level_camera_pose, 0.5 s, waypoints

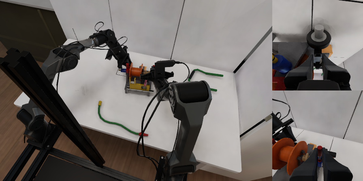R 93 640 591, -11 31 94, 99 2 11, 10. L -40 713 683, 50 86 -7, 16 -1 99, 18. Camera 799, 0 82 57, 100 0 0
R523660398489531594599502511010 L490678421550586493516499599018

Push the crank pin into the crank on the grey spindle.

R524660398489531594599503511000 L490679421549587493516499599000
